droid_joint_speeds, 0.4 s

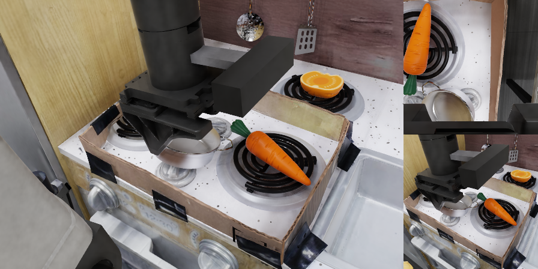R joints 11 81 52 -64 5 103, 213 69 63, -2 -10 -99, -100 3 2, 35. Camera -20 -160 340, 61 45 -65, 55 -83 -7

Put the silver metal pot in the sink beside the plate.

[-0.01, -0.01, -0.01, 0.01, -0.01, -0.02, 0.51]
